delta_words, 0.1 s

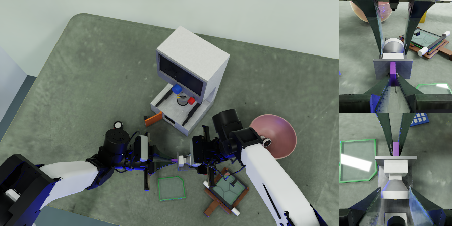R 63 723 174, -55 84 -2, -3 1 100, 31. L 2 727 173, 93 36 3, 4 -2 -100, 6. Camera 787, -1 91 42, 100 1 0

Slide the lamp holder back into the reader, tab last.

R left 2 up 2 near 3 ccw 1 tipleft 1 open 13 L right 4 up 3 near 2 cw 1 tipright 1 close 6
